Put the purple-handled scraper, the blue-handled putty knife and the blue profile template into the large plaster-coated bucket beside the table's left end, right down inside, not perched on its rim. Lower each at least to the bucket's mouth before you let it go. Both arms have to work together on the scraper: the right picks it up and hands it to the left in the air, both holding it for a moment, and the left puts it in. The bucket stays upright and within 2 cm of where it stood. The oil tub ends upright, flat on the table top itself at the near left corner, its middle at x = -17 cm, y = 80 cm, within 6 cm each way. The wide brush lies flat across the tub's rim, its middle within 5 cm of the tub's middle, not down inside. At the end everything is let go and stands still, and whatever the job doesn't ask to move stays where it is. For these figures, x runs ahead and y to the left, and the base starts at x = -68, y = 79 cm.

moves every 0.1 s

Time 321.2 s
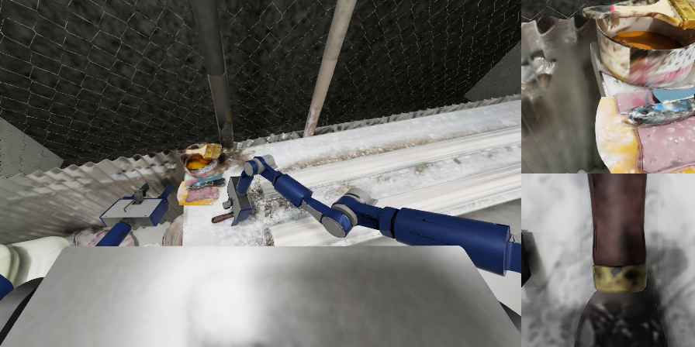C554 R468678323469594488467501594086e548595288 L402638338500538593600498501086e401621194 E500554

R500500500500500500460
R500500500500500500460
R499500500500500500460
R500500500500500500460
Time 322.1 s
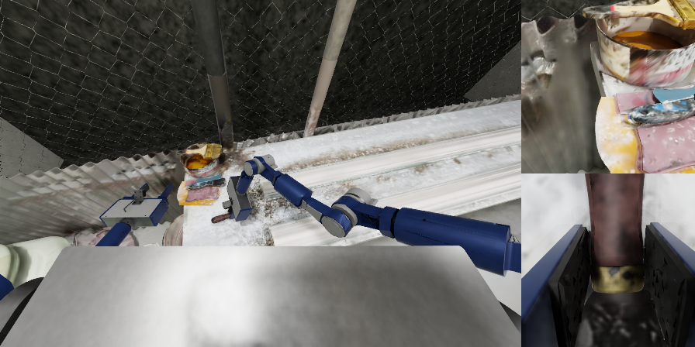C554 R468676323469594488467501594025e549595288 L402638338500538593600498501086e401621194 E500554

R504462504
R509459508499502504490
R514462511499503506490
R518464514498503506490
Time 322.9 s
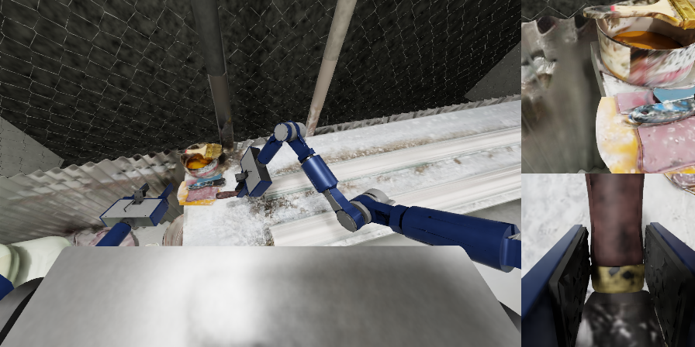C554 R480645333453587487474500597025e561600292 L402638338500538593600498500086e401621194 E500554

R503496502
hold
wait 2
L501501501e499501501
L504502503499502499500e497503505
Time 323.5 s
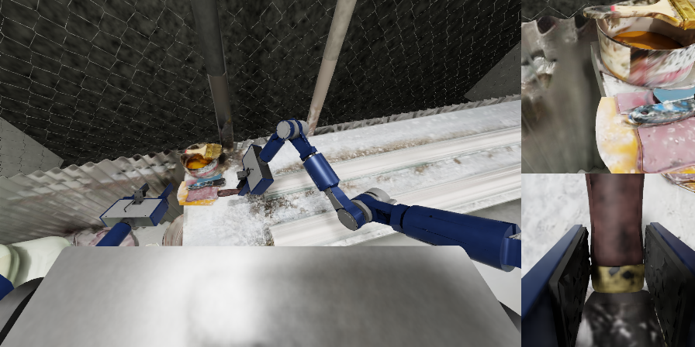C554 R480644334453587488475500597025e562600293 L403639338501538592600498500086e401622195 E500554

L509504506498504499500e495505510
L514505510498505499500e492507515
L518505512497507498500e489509519
L523506513496509498500e487510523
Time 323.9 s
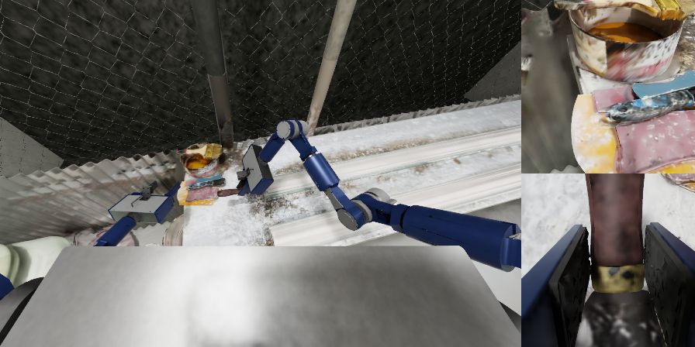C554 R480644334453587488475500597025e562600293 L409641342510542590600495491086e397624202 E500554

L528506514496512499500e486510527
L532505513495514499500e485509531
L535503511495515499500e483508534
L538501509496518500500e482507536
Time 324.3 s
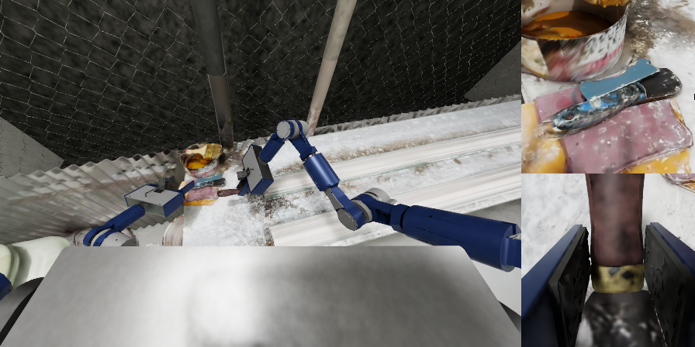C554 R480644334453587488475500597025e562600293 L424643347530548582595493470086e390628215 E500554

L540500505496520501500e481505538
L540498501496521502500e481502540
L539495496496523503500e481500541
L536492491497523504500e481497540
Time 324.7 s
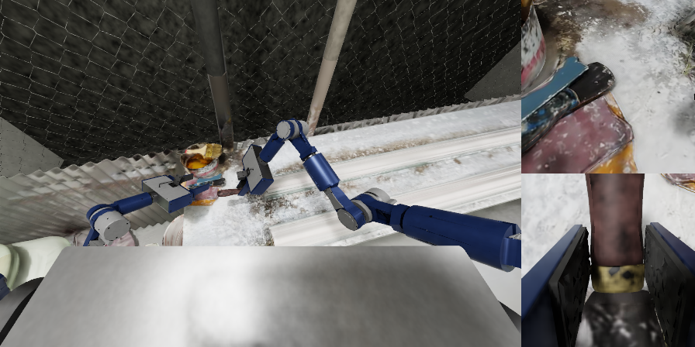C554 R480644334453587488475500597025e562600293 L441643346552555565580494441086e382629232 E500554

L533491487498523504500e482494538
L528491484499524504500e483492536
L523489482499523504500e484491534
L519489479499522504500e485489531
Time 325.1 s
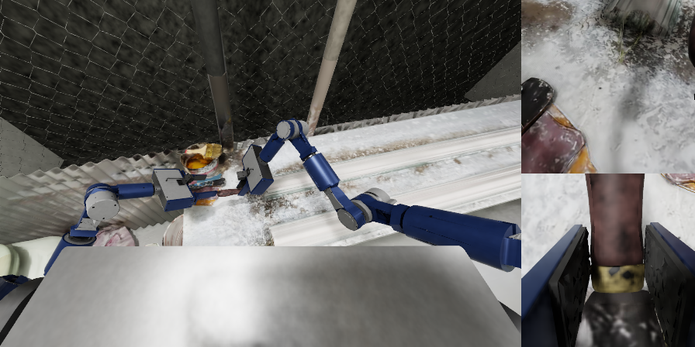C554 R480644334453587488475500597025e562600293 L452640339567560545558496419086e376626245 E500554

L513489480501520504500e486489527
L510489480501518504500e488489523
L506491482500515503500e490490520
L503493485500512502500e492491515
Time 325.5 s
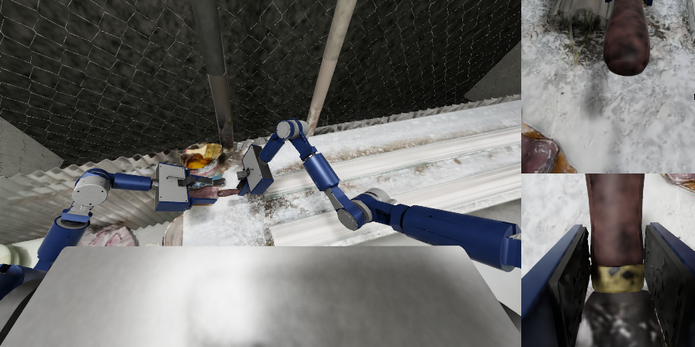C554 R480644334453587488475500597025e562600293 L456635330573564524532499405086e370621256 E500554

L502494489500509502500e494493511
L501496494500505501500e497496507
L500499498e499499501
hold
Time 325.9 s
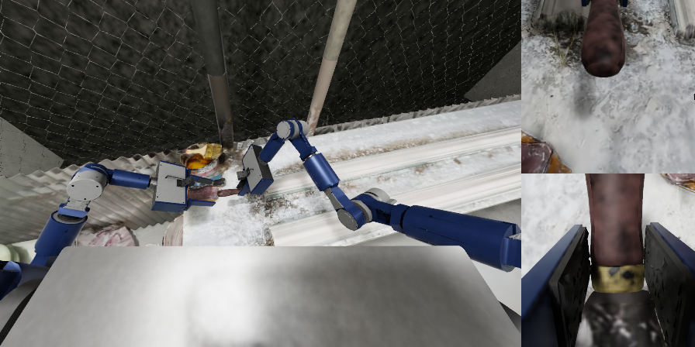C554 R480644334453587488475500597025e561600293 L457634327574565519525500403086e369620259 E500554

hold
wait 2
R493494498
R487488495
R484486494
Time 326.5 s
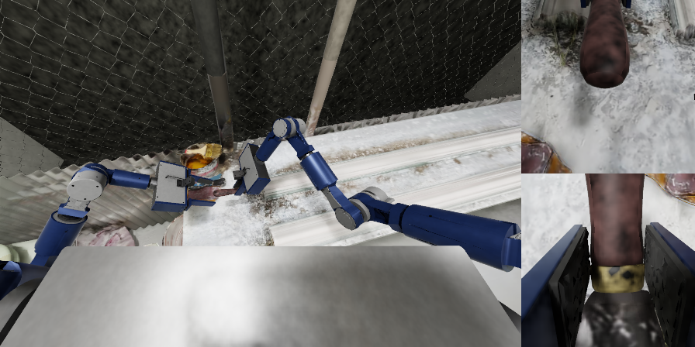C554 R477641332452587487475500597025e559598293 L457634327574565519525500403086e369620259 E500554

R484486495
R485486495
R485486495
R491493497
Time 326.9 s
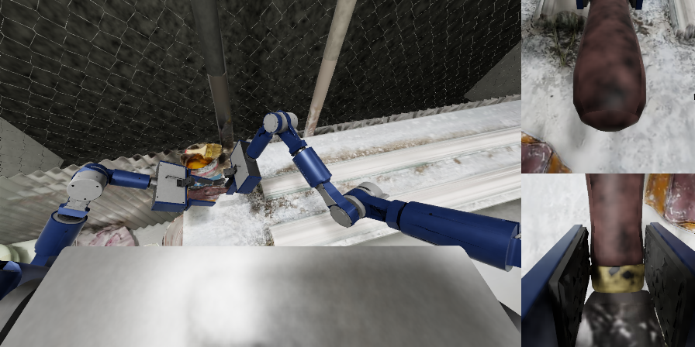C554 R470635330452587487475501597025e555594293 L457634327574565519525500403086e369620259 E500554

R497498499
R500500500
hold
hold
hold
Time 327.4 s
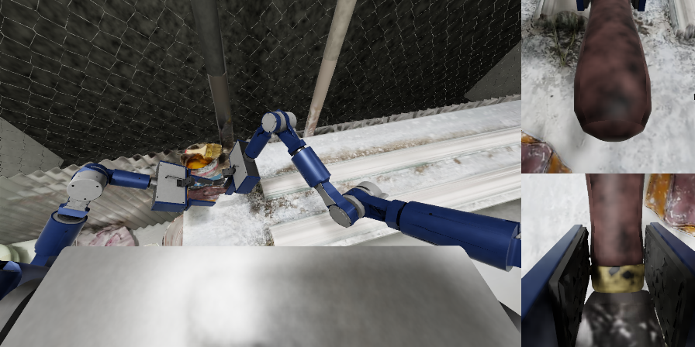C554 R470635330452587487475500597025e554594293 L457634327574565519525500403086e369620259 E500554

L500500500500500500460
L501499500500500500460
L501500500500500500460
L500501500500500500460
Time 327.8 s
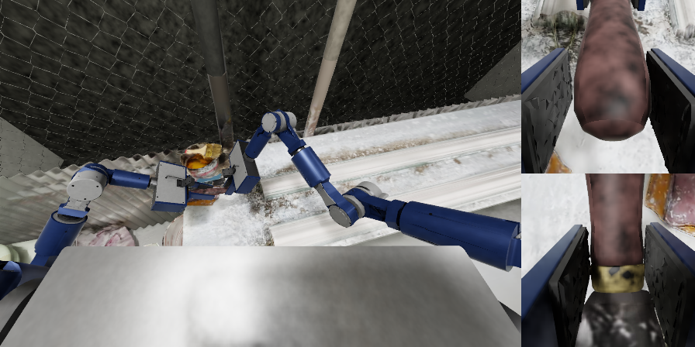C554 R470635330452587487475500597025e554594293 L457634327574565519525500403031e369620259 E500554

L500500500500500500467
L500500500500500500472
L500500500500500500472
L500500500500500500472
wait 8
R500500500500500501540
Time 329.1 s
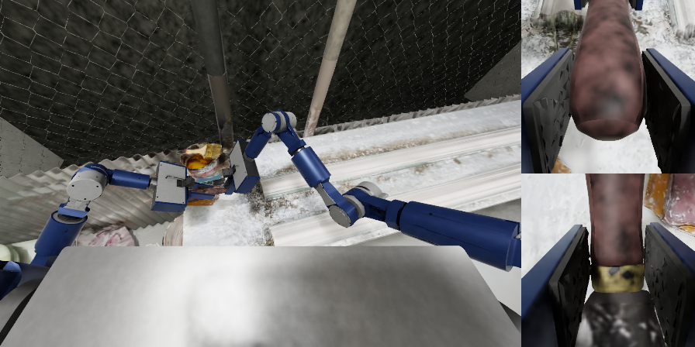C554 R470635330452587487475500597032e554594293 L457634327574565519525500403029e369620259 E500554

R500500500500500500540
R500500500500501500528
hold
hold
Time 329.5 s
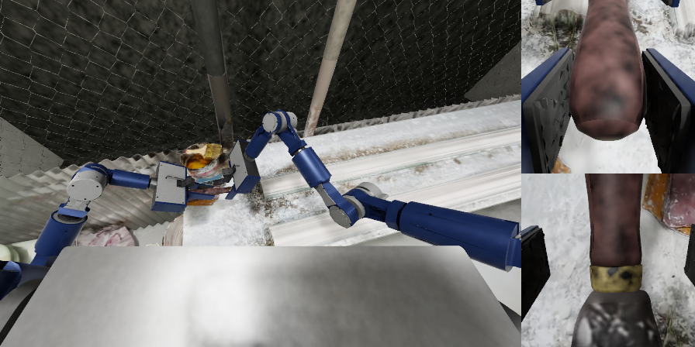C554 R470634330452587488475500597066e554594293 L457634327574565519525500403029e369620259 E500554

hold
hold
R513480503
R526459506
R535457507
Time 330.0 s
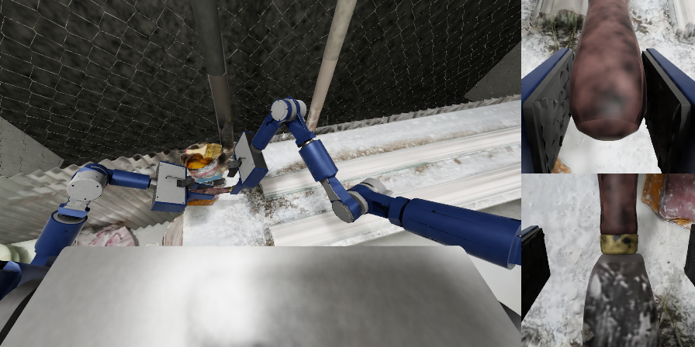C554 R477624331452587488475500597066e557593296 L457634327574565519525500403029e369620259 E500554

R540462505
R543464504
R544465504
R525481503
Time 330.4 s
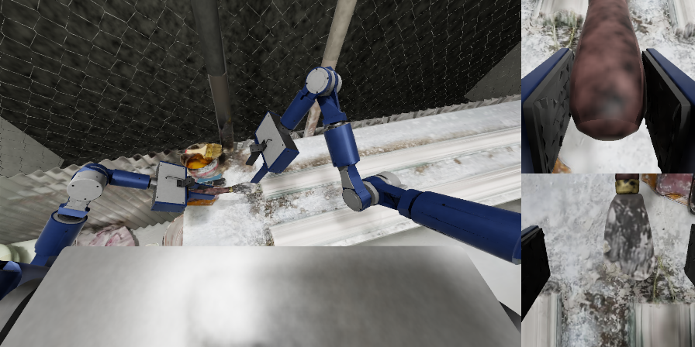C554 R494610332452587488475500597066e564590301 L457634327574565519525500403029e369620259 E500554

R505496501
hold
hold
L500500500500499499490e501502497
L500501502499495495490e505506487
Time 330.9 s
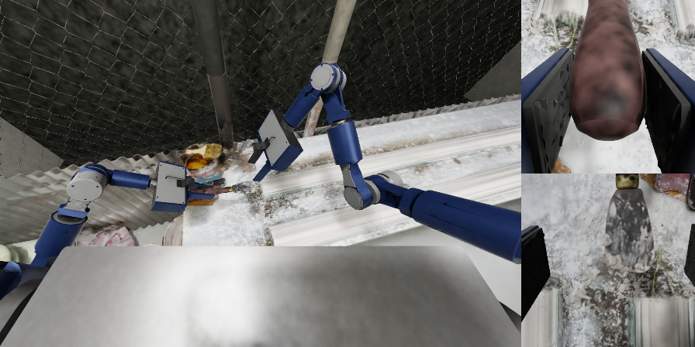C554 R495609333452587488475500597066e565590302 L457634328574564520527499404029e370621257 E500554

L497503503497491491490e509511474
L492506504495486488490e513514462
L485510506494482486490e517514451
L473516505493478485490e521512440
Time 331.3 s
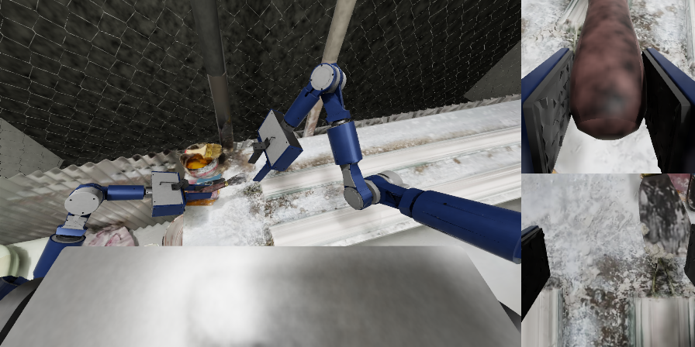C554 R495609333452587488475500597066e565590302 L451637330579551534547486413029e376625239 E500554

L458523502492473486490e524507431
L444530495492470489490e526499426
L432537486492468493490e527490426
L422540475491468497490e527482429
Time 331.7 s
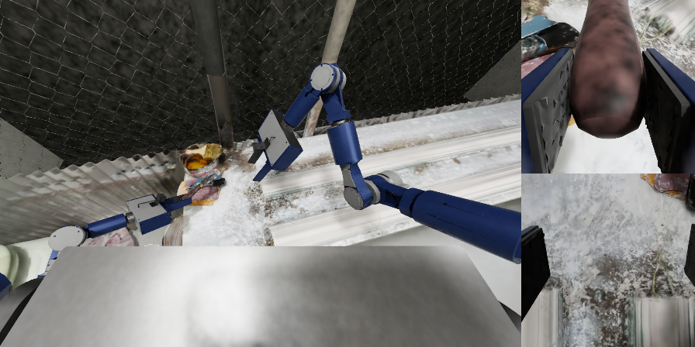C554 R495609333452587488475500597066e565590302 L425650328563546562577469445029e386624210 E500554

L416540463491470501490e527476435
L415536454491472504490e526471441
L423529449491475506490e523469450
L435520452493480507490e520471461
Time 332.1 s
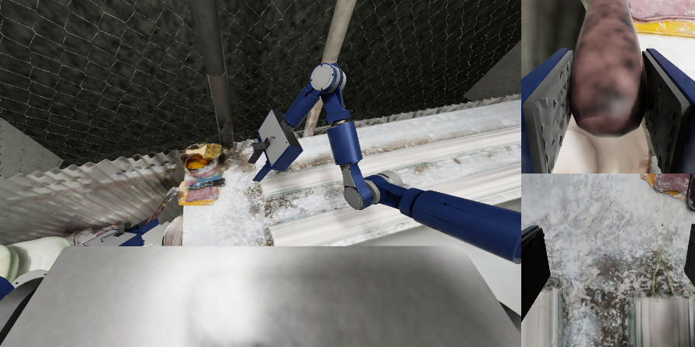C554 R493609330452587487475500597066e563590299 L392663309535556575593469480029e394614185 E500554

L451512460495486506490e514477472
L471506474496492504490e508486484
L489502490498497501490e503495494
L498500498
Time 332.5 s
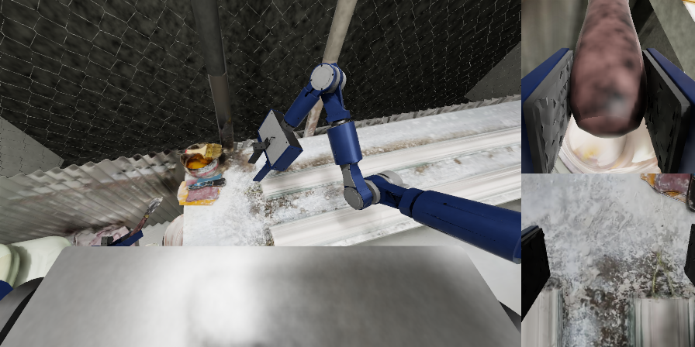C554 R493609330452587487475500597066e563590299 L378666297521562576596474494029e398608177 E500554

hold
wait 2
L498505500e501502501
L498519501498502503490e501507507
L499536502495504505490e499514514
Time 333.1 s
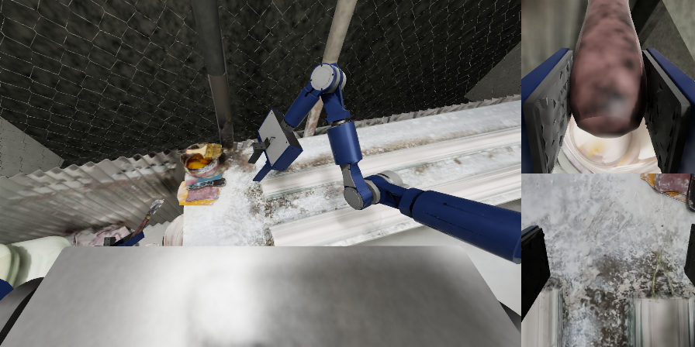C554 R493609330452587487475500597066e563590299 L378672297521564574597477493029e398611180 E500554

L501552503493507507490e498520522
L505564505492511508490e497524529
L511571507491514509490e496526536
L517574508489518511490e497526541
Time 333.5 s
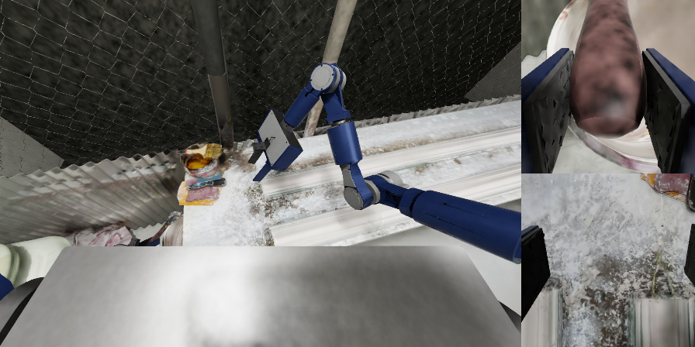C554 R493609330452587487475500597066e563590299 L381701299524576560597488477029e397620193 E500554

L523573508489523512490e497525546
L523568508489526513490e497522548
L522560508489527513490e497518549
L517551507491528514490e497514548
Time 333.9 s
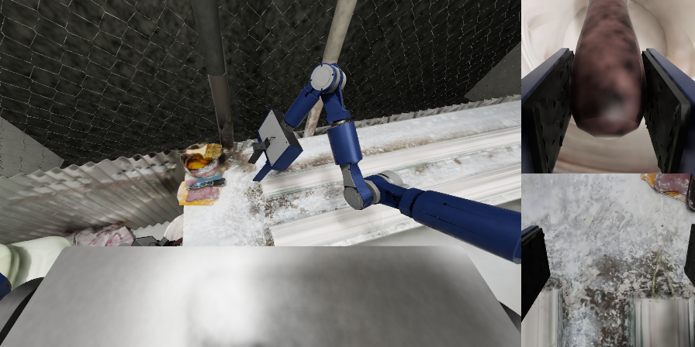C554 R493609330452587487475500597066e563590299 L391730301527590535581499442029e395629213 E500554

L511541507492528514490e498510545
L506531507493526512490e498507541
L500522507494522510490e498504534
L498514506496516508490e498502526
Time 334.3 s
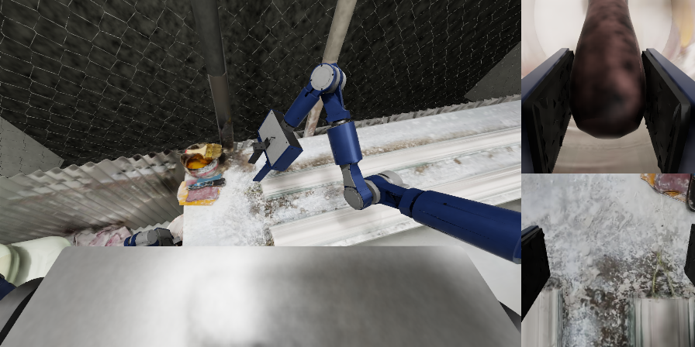C554 R493609330452587487475500597066e563590299 L393743303520597517555503417029e395632229 E500554

L498507505498509505490e499501514
L499502502499503502490e500500505
hold
hold
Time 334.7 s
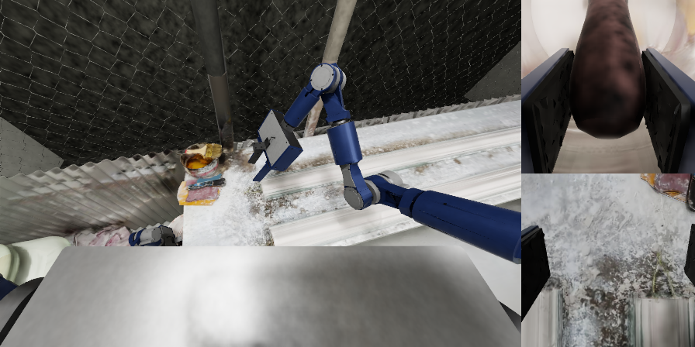C554 R493609330452587487475500597066e563590299 L393744303518597514550503414029e394632232 E500554

hold
hold
L500500500500500500516
L500500500500500500516
L500500500500500500509
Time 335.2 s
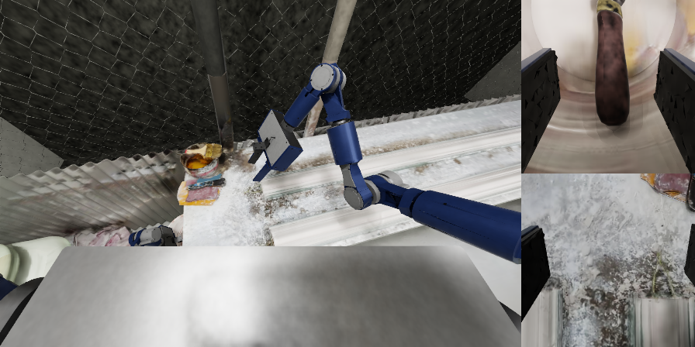C554 R493609330452587487475500597066e563590299 L393744303518597514550503414046e394632232 E500554

hold
hold
hold
L497479508501502499500
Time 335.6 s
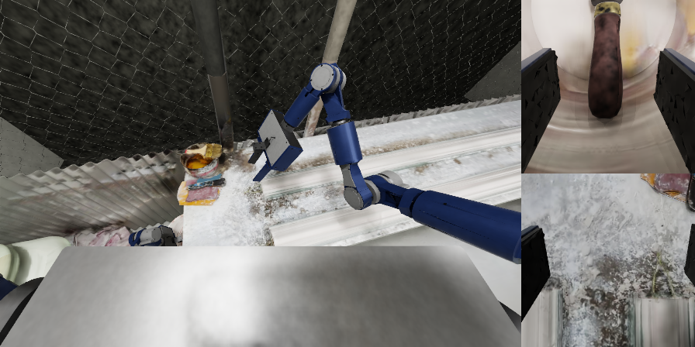C554 R493609330452587487475500597066e563590299 L393742304518597514550503413046e394632232 E500554

L495458515501503498500
L494453516500503498500
L494452517501502497500
L494453517501502497500
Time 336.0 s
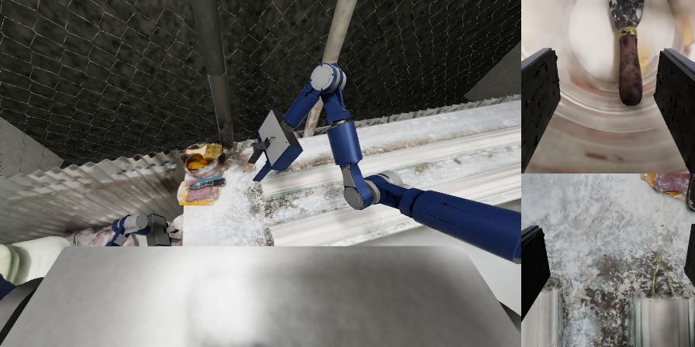C554 R493609330452587487475500597066e563590299 L391725310522596514546503411046e389631232 E500554

L494453518501503498500
L494451518501503498500
L494452517501502497500
L494452518501503497500
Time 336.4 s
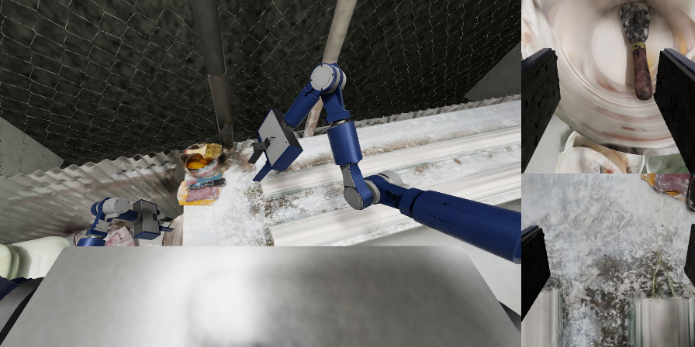C554 R493609330452587487475500597066e563590299 L388704318526595514543502410046e383630237 E500554

L495452519501503498500
L499453522501503498500
L503454525501503497500
L509457528501503497500
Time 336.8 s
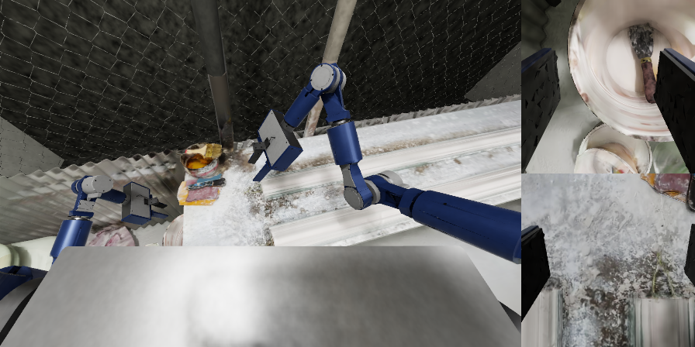C554 R493609330452587487475500597066e563590299 L388681328531594514539501408046e377626250 E500554

L514459530501503497500
L518463533501503497500
L521466535501503497500
L525469535501503497500
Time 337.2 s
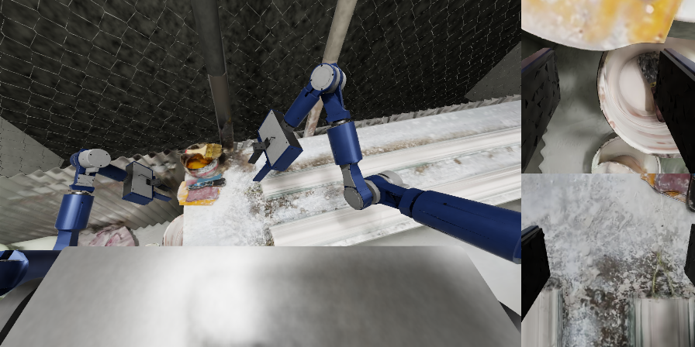C554 R493609330452587487475500597066e563590299 L396666342536592513535500406046e377620266 E500554

L527470536502503497500
L527471536502503497500
L528472535501503497500
L528471536501503497500
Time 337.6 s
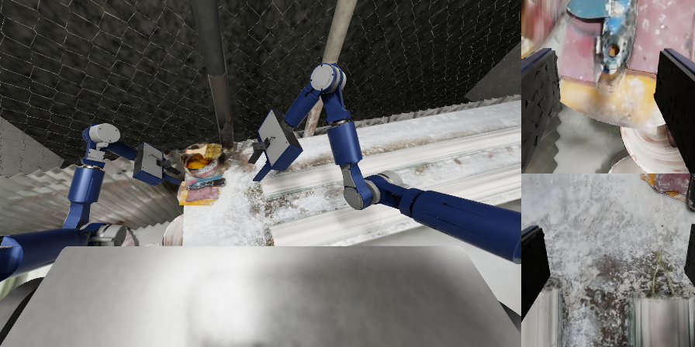C554 R493609330452587487475500597066e563590299 L408655357541590513531500405046e381612282 E500554

L528471536501503498500
L528471536501503498500
L528471535501503497500
L516483520
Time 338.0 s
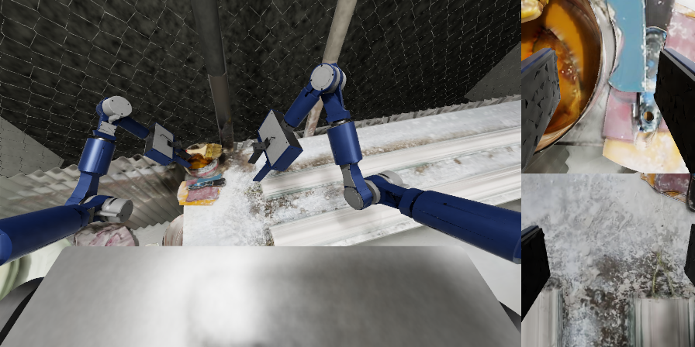C554 R493609330452587488475500597066e563590299 L420643372544589512527500404046e387601296 E500554

L504494506
hold
hold
hold
L503516502e503506497
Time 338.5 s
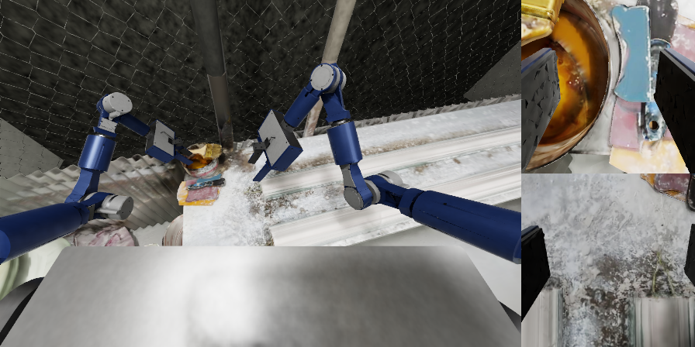C554 R493609330452587487475500597066e563590299 L420644373545589512527500404046e388601296 E500554

L511553505e510516491
L516580502e515522486
L512567497e513519487
L505529497e505509494
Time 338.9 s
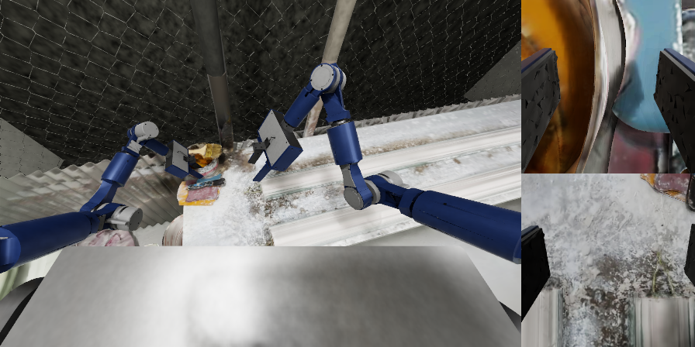C554 R493609330452587487475500597066e563590299 L425670372544589511526499404046e392607292 E500554

L501505499
hold
hold
hold
L500500500500500500460
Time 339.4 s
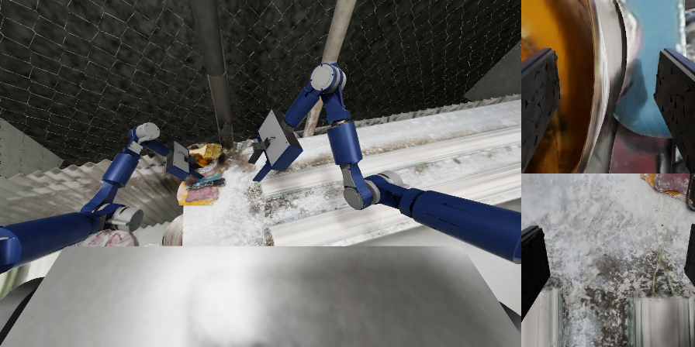C554 R493609330452587487475500597066e563590299 L425670372545589512526499404034e393607292 E500554

L500500500500500500460
L500500500500500500478
L500500501500500500494
L500500500500500500495
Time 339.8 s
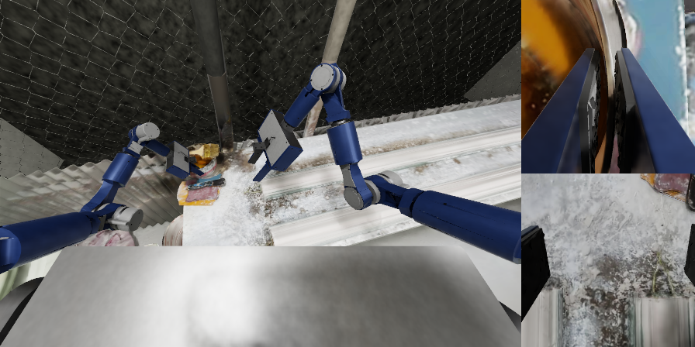C554 R493609330452587487475500597066e563590299 L425670372545589512527499404006e392607292 E500554

L500500500501500500495
L500500500500500500495
L500493500
L500485501
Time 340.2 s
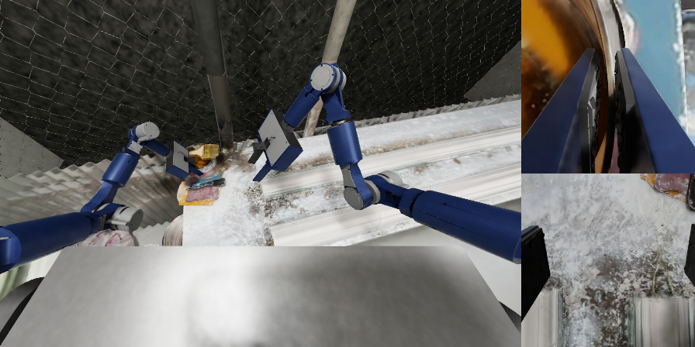C554 R493609330452587487475500597066e563590299 L425670372544589511527498404006e392607292 E500554

L500483501
L500482502
L500483499
L501483497
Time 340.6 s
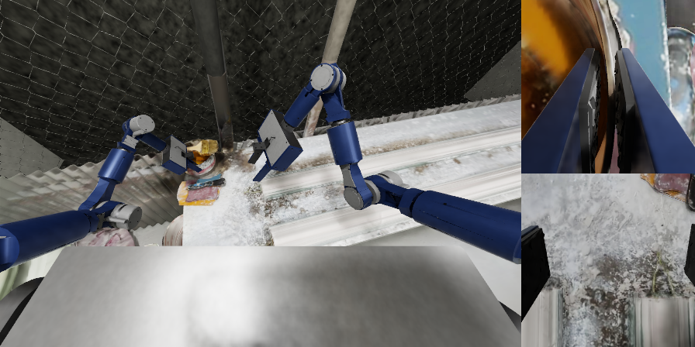C554 R493609330452587487475500597066e563590299 L425662372544589511527499404006e392606293 E500554

L502484491501502500495
L503484485
L504484479500502500495
L504484475500503500495
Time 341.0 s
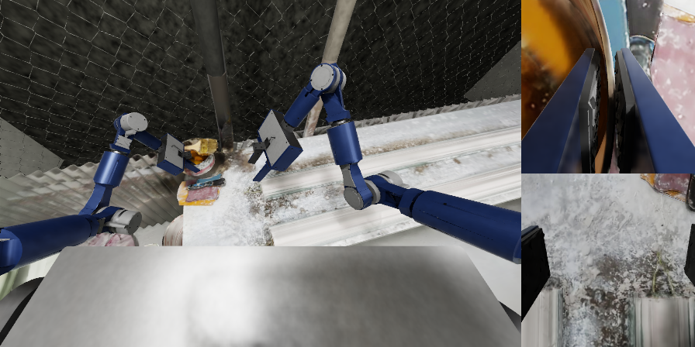C554 R493609330452587487475500597066e563590299 L426654365544589510523499403006e391609290 E500554

L504484473500504500495
L504484473500504500495
L504484474500503499495
L504484474500503499495
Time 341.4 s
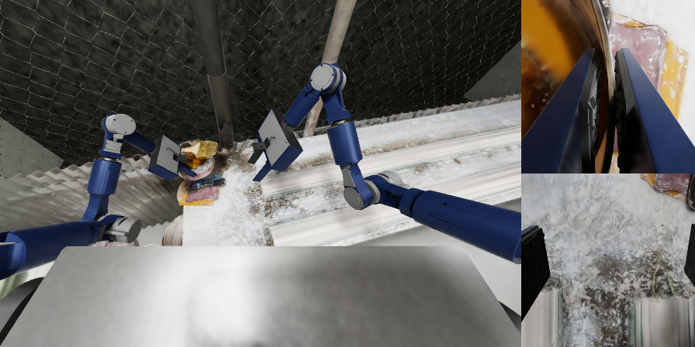C554 R493609330452587487475500597066e563590299 L428647353545589508518499402006e391613286 E500554

L504484473500503500495
L504484473500503500495
L503491485
L501498497
